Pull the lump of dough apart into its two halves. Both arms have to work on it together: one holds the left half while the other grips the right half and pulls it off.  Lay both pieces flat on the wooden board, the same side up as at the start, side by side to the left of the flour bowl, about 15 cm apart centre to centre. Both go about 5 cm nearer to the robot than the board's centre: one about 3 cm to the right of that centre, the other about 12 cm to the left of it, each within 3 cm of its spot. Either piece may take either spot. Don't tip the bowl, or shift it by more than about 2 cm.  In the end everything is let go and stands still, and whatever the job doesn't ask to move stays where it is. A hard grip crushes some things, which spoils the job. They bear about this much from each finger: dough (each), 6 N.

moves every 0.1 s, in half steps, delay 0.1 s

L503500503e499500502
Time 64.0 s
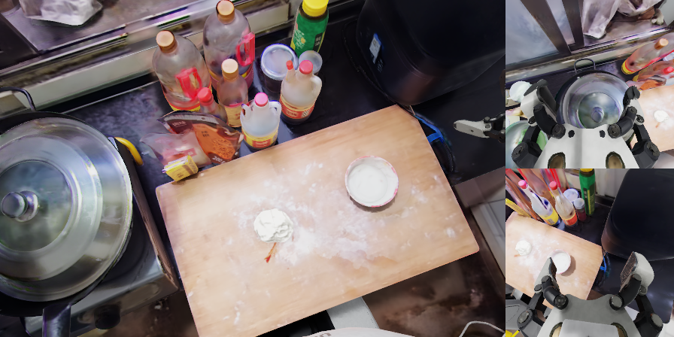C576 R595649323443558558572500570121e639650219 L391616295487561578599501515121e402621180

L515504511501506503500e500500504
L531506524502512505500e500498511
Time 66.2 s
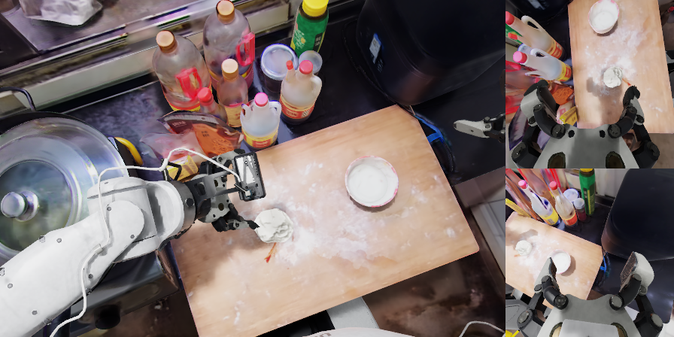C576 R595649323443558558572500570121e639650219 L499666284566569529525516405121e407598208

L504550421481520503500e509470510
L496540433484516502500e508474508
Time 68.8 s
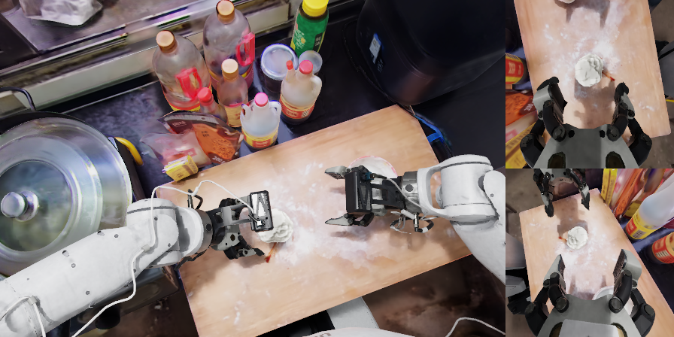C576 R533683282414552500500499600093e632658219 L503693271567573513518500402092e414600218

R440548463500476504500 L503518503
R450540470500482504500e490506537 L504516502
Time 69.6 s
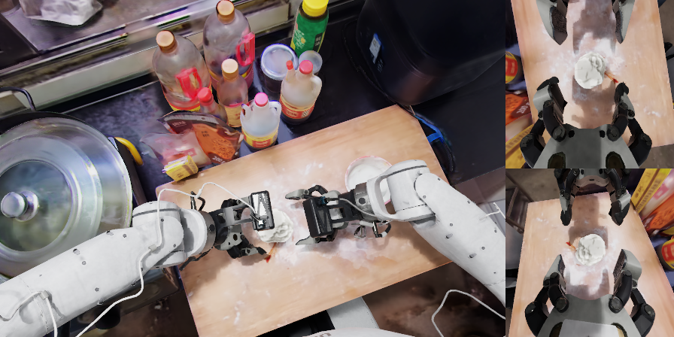C576 R519696273415549483480499598093e628662229 L504698271567573514521500402092e415603219

hold
hold
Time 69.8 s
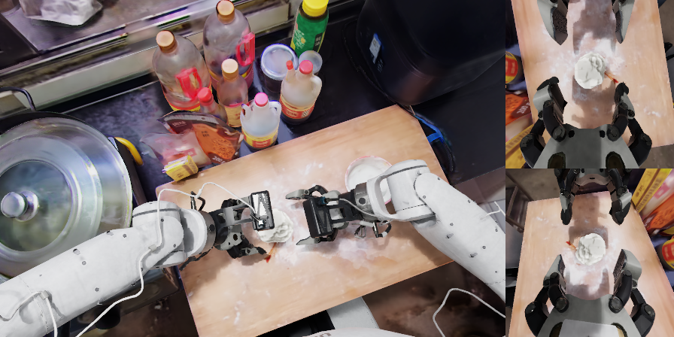C576 R519696273415550483480499598093e628661230 L504697271567573515521501402092e415603219

hold
hold
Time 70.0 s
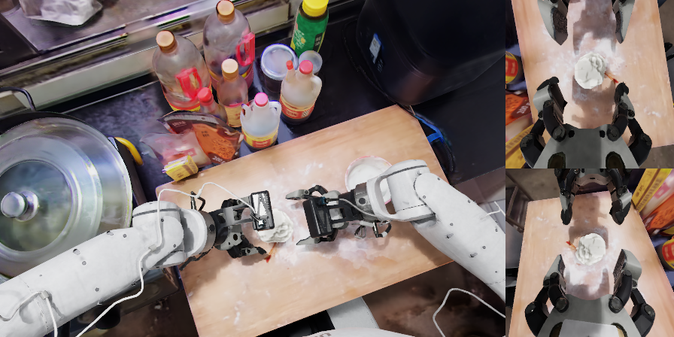C576 R519696273415550483480499598093e628661230 L504698271567573515521501402092e415603219

hold
hold
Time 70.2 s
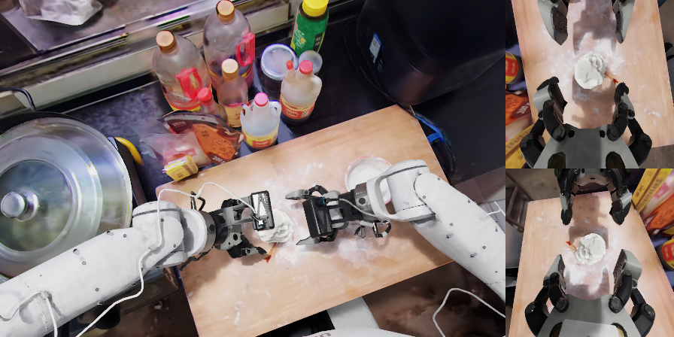C576 R519696273415550483480499598093e628661230 L504698271567573515521501402092e415603219

hold
hold
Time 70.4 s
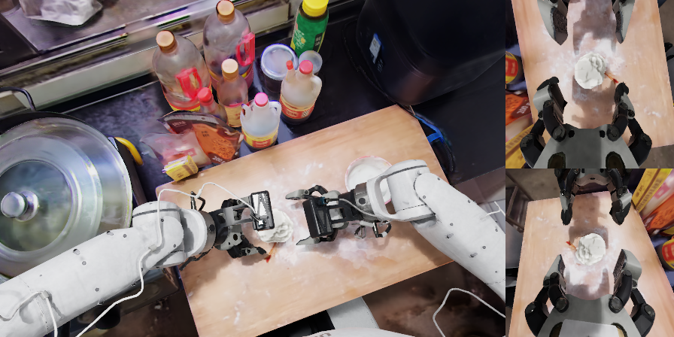C576 R519696273415550483480499598093e628661230 L504698271567573515521501402092e415603219

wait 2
R492522499500502500495 L509520499500500500495
R484538497500502500495 L515536500500502500495
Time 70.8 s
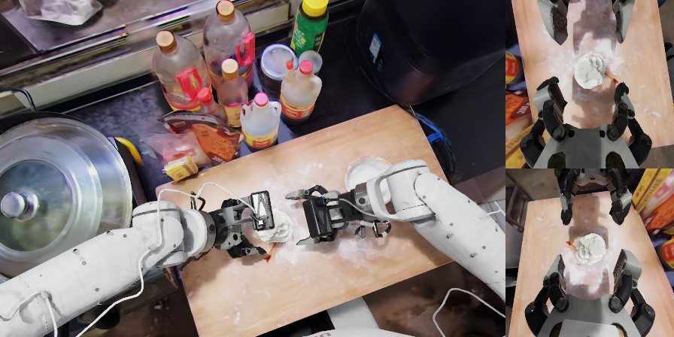C576 R519696273415550484480498598092e628661229 L504698272567573515521501402091e415604220

R483536493497502501495e498500510 L518536495497502501495
R487530494499502502495e510490522 L514530497500502500495
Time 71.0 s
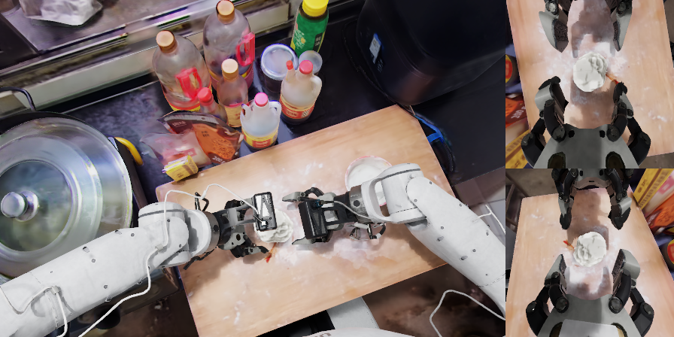C576 R517700273415550484481498598089e626663229 L506702272567573514520501402088e416606221

R493530495501500498495 L512526498500502500495
R493524495498500499495 L509524499498500499495
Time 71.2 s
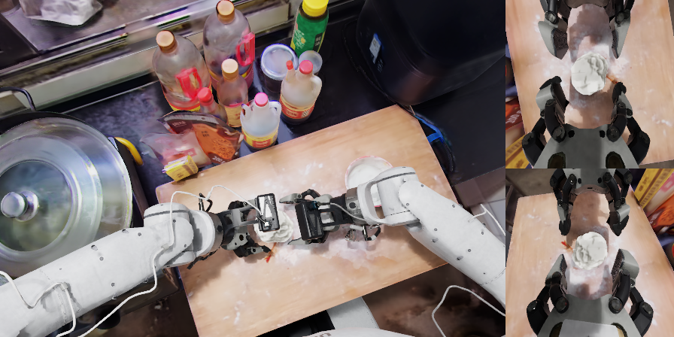C576 R516703272415550485481498598085e627662231 L507705271567573514520501402084e418608222

R492516499e507490525 L509518499500500500495
R494514499e514482532 L505514498500500500495
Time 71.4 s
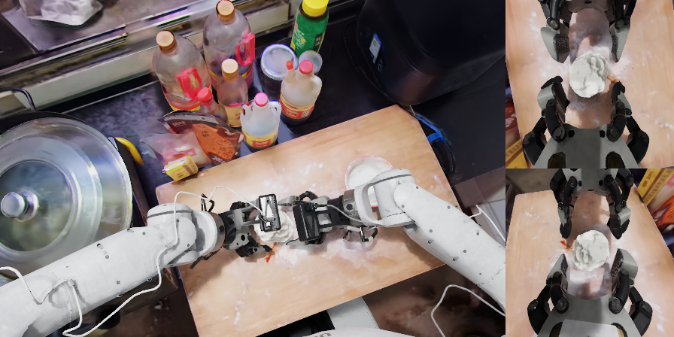C576 R515705272414549485482498598083e627662231 L508707272567573514520501402081e418609223

R500514500 L505510498
R498512499 L504510500
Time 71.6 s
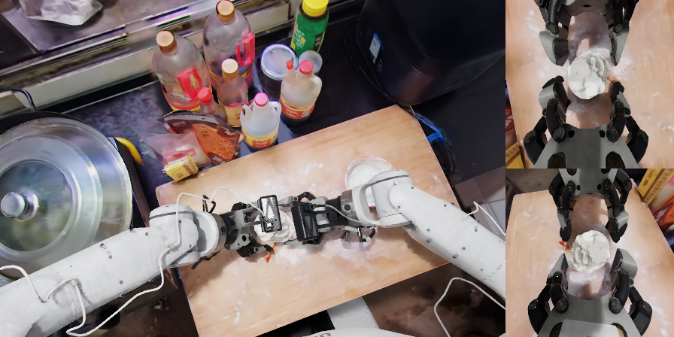C576 R514706272414549485481498598082e628660234 L508708271567573514520501402078e419610224

R496512498e508488523 L506510501
R494512498e510484528 L506510501
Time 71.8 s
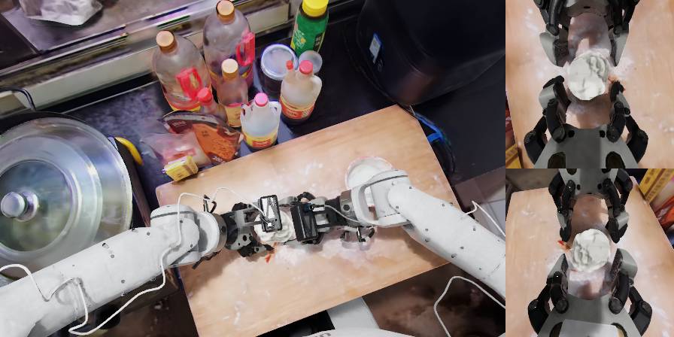C576 R514707272414549485482498598082e628660235 L508709272567573514520501402077e419611224

R501512498 L504510500
R500508500 L503506499
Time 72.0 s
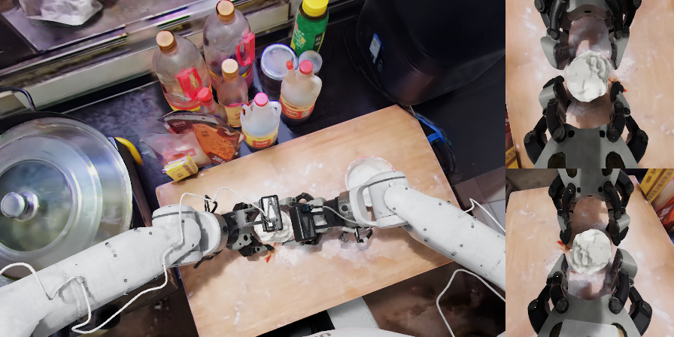C576 R514708272414550485481498598082e629658238 L509710272567573514520501402077e420612224

hold
hold
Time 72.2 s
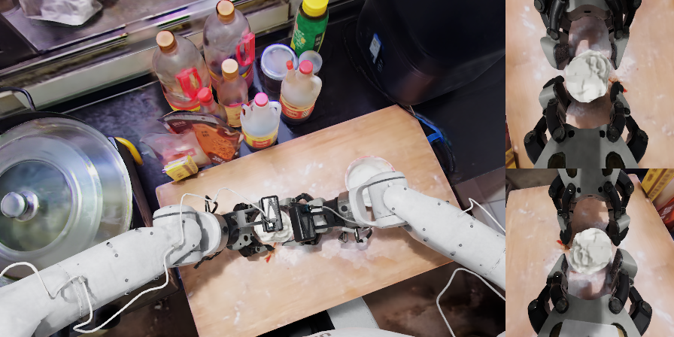C576 R514709272415550485481498598082e629658238 L509711272567573514520501402077e420612224

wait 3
R500500500500500500495 L502500501500500500495
R500500500500500500495 L502500501500500500495
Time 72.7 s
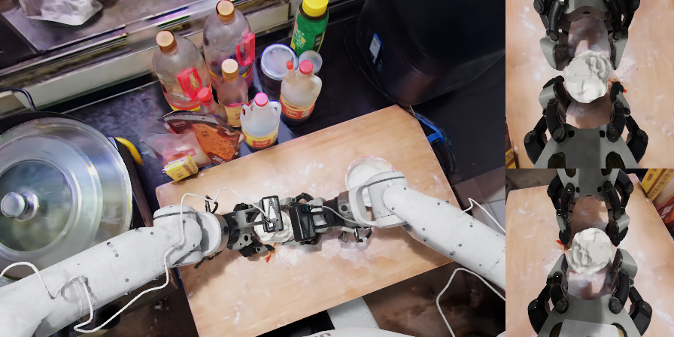C576 R514709272415550485481498598081e629658238 L509711272567573514520501402076e420612224

R500500500500500500495 L500500500500500500495
R500500500500500500495 L500500500500500500495
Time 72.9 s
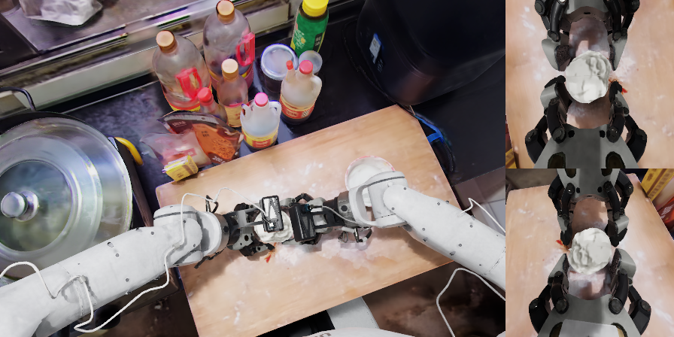C576 R514709272415550485481498598077e629658238 L509711272567573514520501402073e420612225

R500500500500500500495 L500500500500500500495
R500500500500500500495 L501500498500500500495
